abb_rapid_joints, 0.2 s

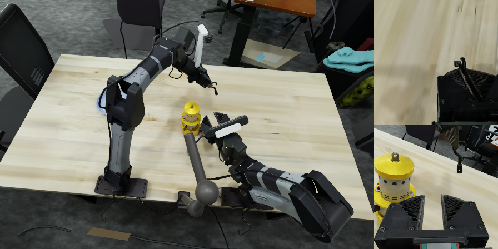R joints 42 57 4 44 21 -11, 281 -82 150, 92 36 -14, 38 -89 24, 28. L joints -24 120 115 -58 43 35, 406 -71 205, 3 -76 -65, -94 -24 23, 6. Camera -170 -8 846, 50 3 -87, 9 -100 2
T_ROB_R: MoveAbsJ [42.2,57.2,4.1,44.3,21.0,-10.9], vmax, fine, tool0;
T_ROB_R: g_MoveTo 28.1;
T_ROB_L: MoveAbsJ [-24.0,120.0,115.4,-58.0,42.9,35.1], vmax, fine, tool0;
T_ROB_L: g_MoveTo 5.5;

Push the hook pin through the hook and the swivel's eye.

T_ROB_R: MoveAbsJ [51.6,49.9,4.4,34.4,34.2,-3.2], vmax, fine, tool0;
T_ROB_R: g_MoveTo 28.6;
T_ROB_L: g_MoveTo 0.0;
